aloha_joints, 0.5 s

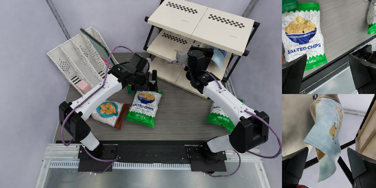R joints 23 83 69 -8 47 -75, 422 -288 319, 87 -42 -26, 25 -9 96, 86. L joints -41 94 91 -50 9 -32, 281 10 234, 34 -51 -79, -27 -86 43, 86. Camera -126 32 914, 49 3 -87, 1 -100 -2
[-0.713, 1.646, 1.590, -0.880, 0.165, -0.556, 1.00, 0.396, 1.455, 1.213, -0.135, 0.812, -1.317, 1.00]

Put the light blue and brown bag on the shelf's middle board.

[-0.713, 1.646, 1.590, -0.880, 0.165, -0.556, 1.00, 0.504, 1.361, 1.119, -0.211, 0.874, -1.246, 1.00]
